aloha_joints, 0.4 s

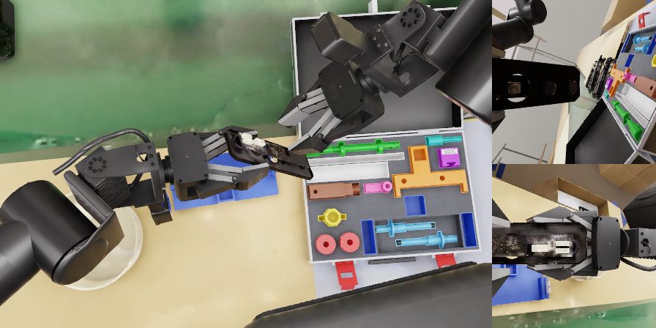R joints -24 -42 34 -125 -23 60 69, 314 -50 275, -25 76 -60, 94 5 -33, 39. L joints -31 60 -68 -116 -120 -3 34, 300 12 259, 0 -98 -17, 94 6 -34, 50. Camera 190 50 904, 15 -3 -99, -22 -98 0
[-0.533, 1.045, -1.191, -2.031, -2.089, -0.058, 0.589, 0.47, -0.416, -0.735, 0.592, -2.185, -0.406, 1.048, 1.204, 0.37]

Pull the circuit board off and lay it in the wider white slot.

[-0.534, 1.045, -1.191, -2.030, -2.089, -0.058, 0.590, 0.07, -0.397, -0.671, 0.659, -2.169, -0.362, 1.047, 1.150, 0.37]
